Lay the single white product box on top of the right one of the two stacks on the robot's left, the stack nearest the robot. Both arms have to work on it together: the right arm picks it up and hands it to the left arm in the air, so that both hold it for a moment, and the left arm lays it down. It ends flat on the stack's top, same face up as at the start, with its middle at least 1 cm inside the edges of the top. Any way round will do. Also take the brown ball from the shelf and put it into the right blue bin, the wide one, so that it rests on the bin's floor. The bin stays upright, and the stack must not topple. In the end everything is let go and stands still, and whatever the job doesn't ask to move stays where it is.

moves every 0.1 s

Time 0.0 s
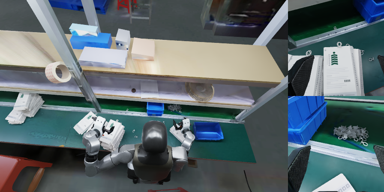C557 R565755366476530592597506523082e553747285 L443713337532562572591500459082e432710275

L506504513506497498484
L512507525513494496484
L519513532515493494491
L520519532512493495500
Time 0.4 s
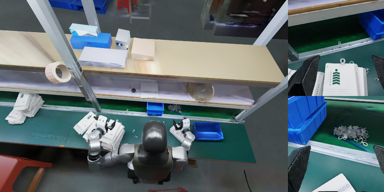C557 R565755366476530592597506523082e553747285 L446714346529546584595500468067e434720282

L523516534512494495500
L524512535513494496500e516532516
L519509524508497499500e510516501
L520502525506499500500
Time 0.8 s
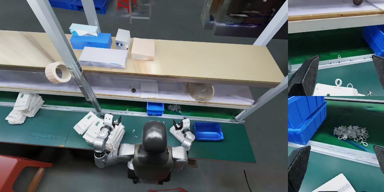C557 R565755366476530592597506523082e553747285 L452718356523534591597498476067e438731288

L522496531505500500500
L524497531504500499500
L524499531500500500500e492489522
L524498532498501501500e490482526
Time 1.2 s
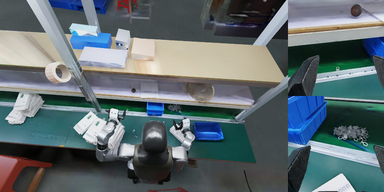C557 R565755366476530592597506523082e553747285 L459717367522530593597500477067e438730297

L525496533497502500500
L525495533497501499500
L524496532496501500500
L522497529497501500500
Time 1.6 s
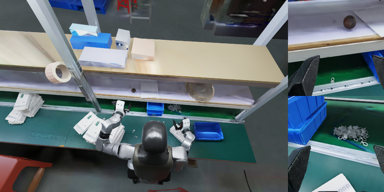C557 R565755366476530592597506523082e553747285 L468714378523533592597499476067e437724309

L515500519
L512499516498500501500
L511495515
L512492516
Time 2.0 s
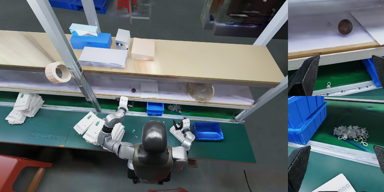C557 R565755366476530592597506523082e553747285 L472715384523536590597499476067e439721316

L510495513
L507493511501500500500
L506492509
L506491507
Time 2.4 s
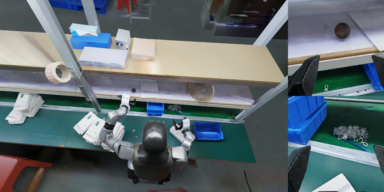C557 R565755366476530592597506523082e553747285 L475715388523538590597498476067e441720320

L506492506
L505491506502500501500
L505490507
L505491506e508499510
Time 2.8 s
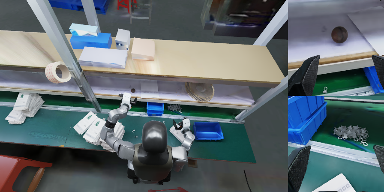C557 R565755366476530592597506523082e553747285 L476714390523538590597498476067e443720322

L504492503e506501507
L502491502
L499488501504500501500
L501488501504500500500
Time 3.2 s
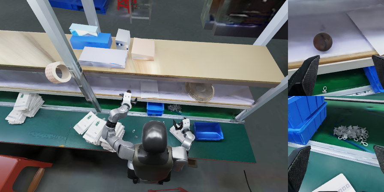C557 R565755366476530592597506523082e553747285 L477715390523540589597499476067e444720323

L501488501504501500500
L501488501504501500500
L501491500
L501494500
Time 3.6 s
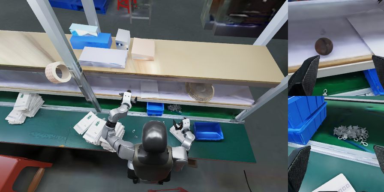C557 R565755366476530592597506523082e553747285 L477713390523537590597499475067e444720324

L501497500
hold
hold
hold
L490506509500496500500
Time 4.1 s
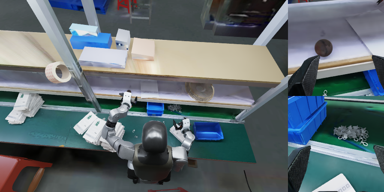C557 R565755366476530592597506523082e553747285 L477712391523536590597500475067e444720324

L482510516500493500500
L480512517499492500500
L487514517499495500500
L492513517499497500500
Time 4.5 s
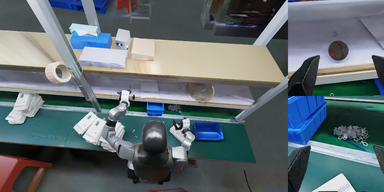C557 R565755366476530592597506523082e553747285 L471715396516536592598500482067e444720324

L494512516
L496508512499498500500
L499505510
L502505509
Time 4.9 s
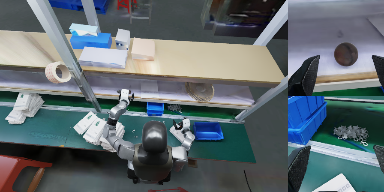C557 R565755366476530592597506523082e553747285 L470718400514537592599500485067e445720325

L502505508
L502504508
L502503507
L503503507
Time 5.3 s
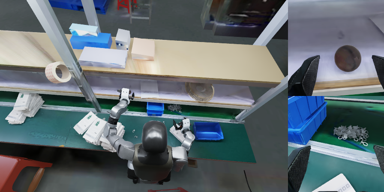C557 R565755366476530592597506523082e553747285 L470719403514537592599500485067e446720326

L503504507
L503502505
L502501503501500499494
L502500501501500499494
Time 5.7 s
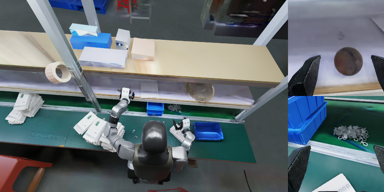C557 R565755366476530592597506523082e553747285 L471720404514537592599500485064e447720327

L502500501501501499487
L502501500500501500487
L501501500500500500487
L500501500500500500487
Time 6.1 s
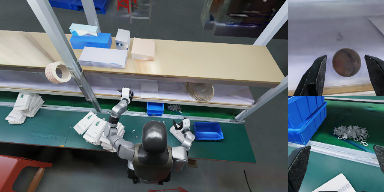C557 R565755366476530592597506523082e553747285 L471720404515537592599499484045e447720327

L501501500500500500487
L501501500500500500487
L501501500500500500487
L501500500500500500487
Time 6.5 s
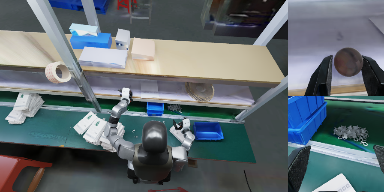C557 R565755366476530592597506523082e553747285 L471720404515537592599499484032e447720326

L500500500500500500487
L500500500500500500494
L500500500500500500494
L500500500500500500494
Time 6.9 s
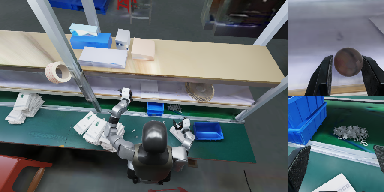C557 R565755366476530592597506523082e553747285 L471720404515537592599499485032e447720326

L500500500500500500504
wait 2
R494496498505497495479 L502489491500501500500
R488493495510494489479 L503478483500502500500
R484489494514491485487 L512480473502508499500
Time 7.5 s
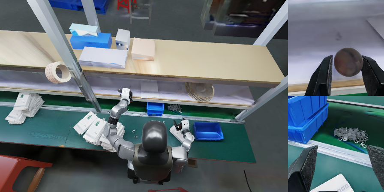C557 R563754365475526593596497527063e552747283 L472717401516537592599500483032e446720326

R482487494516490484500 L519487469504512498500
R481487495516489485500 L525496466505515498500
R481488494515489485500 L528497465506515498500
R481488494515490485500 L529498466506515498500
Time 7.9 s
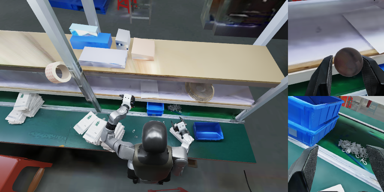C557 R557750363467516593590474536062e551746279 L479717389530533589595500468032e443723320

R482489493515490484500 L531498468507515497500
R488492495510494489500 L521497479505510497500
R488492495510493489500 L519499483504510497500
R487492494512493488500 L518502484504511498500
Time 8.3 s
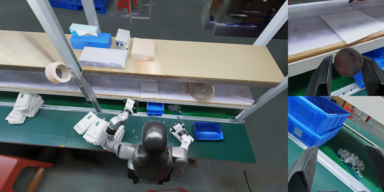C557 R552747362460510591580455540062e552746278 L487718381544528585589499454032e442727315

R483490493514491486500 L520506484503513498500
R483490492515491485500 L518504486504514497500
R483490492515490485500 L518504488503515497500
R483490492515490485500 L518507488502515497500
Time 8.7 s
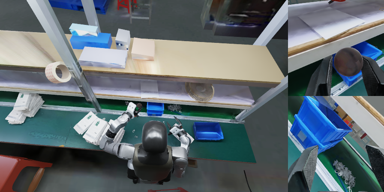C557 R547743360451503587565435539062e554745277 L493720375559523577580498440032e441729310

R483490492514491485500 L519507488502515498500
R482489492515491485500 L519509488502515498500
R483490492515491485500 L520511489502515497500
R483489492515490485500 L520512489502514497500
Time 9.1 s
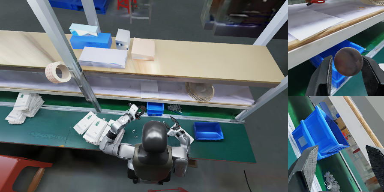C557 R541739357442499581547418533062e556745278 L500722371573519566567497426032e442731308

R483490492514490485500 L520512489502514497500
R483490492515491485500 L521512488502515498500
R483489492515491485500 L521513488501515498500
R483489492515491485500 L521513488501515498500
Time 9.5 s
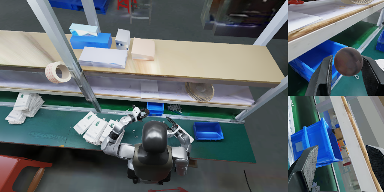C557 R535736355433499574527406523062e558745280 L507726367584515552553497416032e443733308

R485490493514491486500 L519512488501514498500
R487491493513492488500 L517510490501513498500
R490492494510494490500 L514508491501511498500
R494494496506496495500 L509505495501506499500
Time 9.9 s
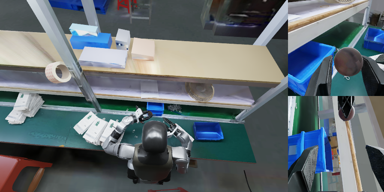C557 R530733353426500567510401512062e560745283 L512729364591512541541498409032e445734309

R495495498505497496500 L507504495500505499500
R495496498505497496500 L507503495500505499500
R495496498505497496500 L507504495500505498500
R496495498505498496500 L507504496500505498500
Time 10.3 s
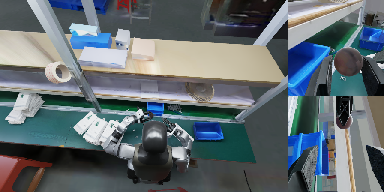C557 R528733353424501565504400507062e560745284 L514730362593511536536498407032e446735309

R496495498504498497500 L506503496500505499500
R496495498504498497500 L506503496500505499500
R496496498504498497500 L506503496500504499500e506505501
R498497499503498498500 L504502497
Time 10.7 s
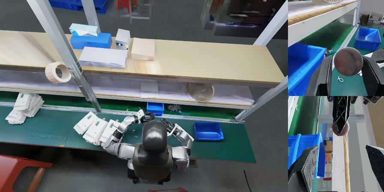C557 R527731352422502563500400503062e560745285 L516731361595510531531498405032e447736310

R499498499 L502501499
hold
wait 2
R501499501
R501499501
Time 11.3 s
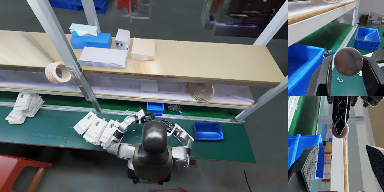C557 R526731352422502562499400502062e561745285 L516731361595510531531498405032e448736310

hold
hold
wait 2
R489499508
R479500515
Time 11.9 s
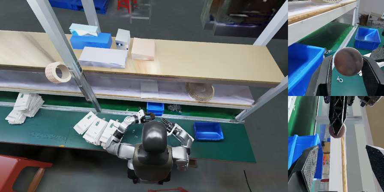C557 R525730354421500562501400500062e560745286 L516731361595510531531498405032e448736310

R478504516
R480507514498501498500
R482507512
R483505511
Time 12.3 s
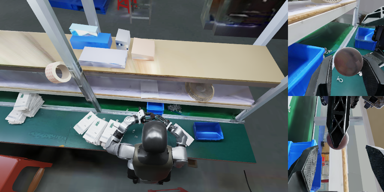C557 R518730359422500562501400501062e554747291 L516731361595510531531498405032e448736310

R488505508
R490503507
R490503506
R490502505
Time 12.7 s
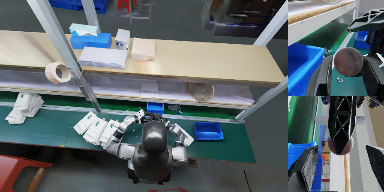C557 R516731361422501563500400502062e552747294 L516731361595510531531498405032e448736310

R490502505
R491502505
R491502505
R493502503
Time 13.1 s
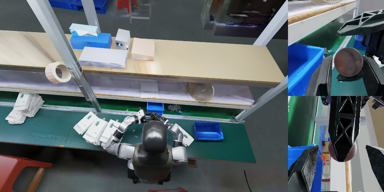C557 R513731363422501563500400502062e551747295 L516731361595510531531498405032e448736310

R495501501500500499494
R497501500500500499494
R497500500500499499487
R497500499501499499487
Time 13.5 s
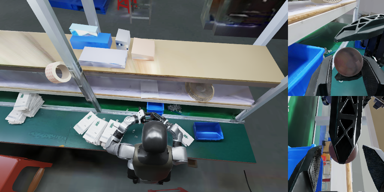C557 R513731363422501563500400502050e550747295 L516731361595510531531498405032e448736310

R497500499500499499487
R498500500500500499487
R499501500500500499487
R500500500501500499487
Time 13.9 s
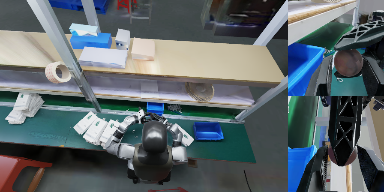C557 R512731363422502563500400502036e550747296 L516731361595510531531498405032e448736310

R500500500500500500487
R500500500500500500494
R500500500500500500494
R500500500500500500494
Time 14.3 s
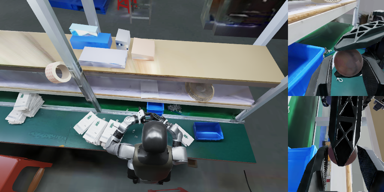C557 R512732363422502563500400502035e550747296 L516731361595510531531498405032e448736310

R500500500500500500504
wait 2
L500499500500500500527
L500499499500500500527
L500499500500500500518
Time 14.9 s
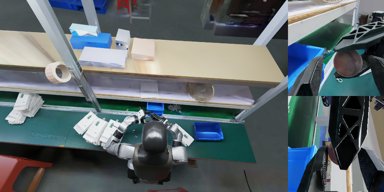C557 R512732363422502563499400502035e550747296 L516731361595510530531498405057e448736310

hold
hold
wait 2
L488499496
L476498492
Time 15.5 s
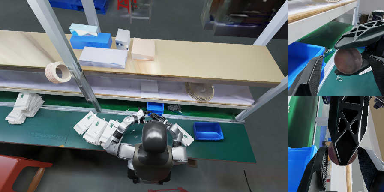C557 R512732363422502563499400502035e551747296 L514731361594511531531497405058e447736309

R514503498497500494500 L471496489
R529505497494500488500 L473492489
R533503497494501489500 L479493492
R535502497493501490500 L486494492508499502500
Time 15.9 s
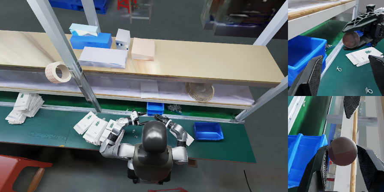C557 R520734362423516562486401509035e559745296 L505731358594511531532497405058e442733302

R538503497493501488500 L492495491514498504500
R536504497493502488500 L495497492515497506500
R536503497493502489500 L495497492516497507500
R539504497492502488500 L495498492517496508500
